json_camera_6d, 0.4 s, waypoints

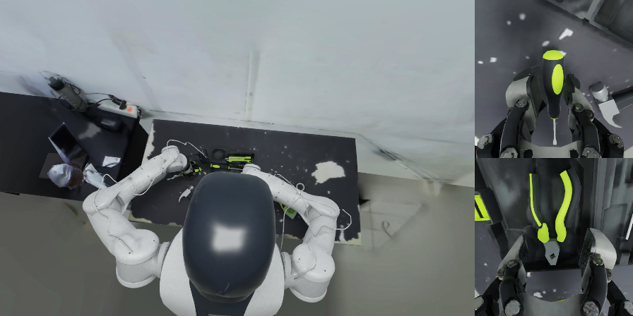R -2 149 1216, -25 28 93, 21 -92 33, 69. L -231 66 1246, 22 25 94, 33 89 -31, 24. Camera 1252, 1 -33 -94
{"right": {"position": [-0.002, 0.149, 1.216], "rotation": [-0.946, -0.277, -0.170, 0.210, -0.920, 0.330], "gripper": 0.069}, "left": {"position": [-0.231, 0.066, 1.246], "rotation": [0.920, -0.375, -0.112, 0.326, 0.893, -0.310], "gripper": 0.024}}

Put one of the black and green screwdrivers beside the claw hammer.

{"right": {"position": [-0.005, 0.154, 1.220], "rotation": [-0.946, -0.275, -0.170, 0.208, -0.920, 0.332], "gripper": 0.069}, "left": {"position": [-0.231, 0.067, 1.252], "rotation": [0.919, -0.378, -0.114, 0.328, 0.892, -0.309], "gripper": 0.008}}
